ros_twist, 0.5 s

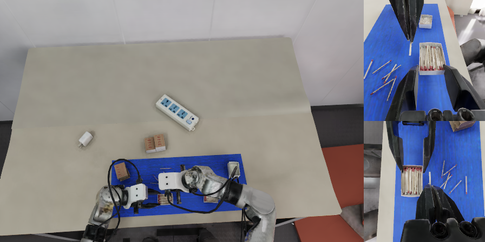R 272 51 80, -1 56 -83, 99 10 5, 0. L 242 90 55, 5 -88 -48, -100 -6 1, 32. Camera 60 19 1020, 44 -1 -90, 0 -100 1

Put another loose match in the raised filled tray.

right_twist: {linear: {x: -0.025, y: 0.009, z: -0.012}, angular: {x: 0.00, y: 0.00, z: 0.00}}
right_gripper: {position: 0.000}
left_twist: {linear: {x: 0.000, y: 0.000, z: 0.000}, angular: {x: 0.00, y: 0.00, z: 0.00}}
left_gripper: {position: 0.030}
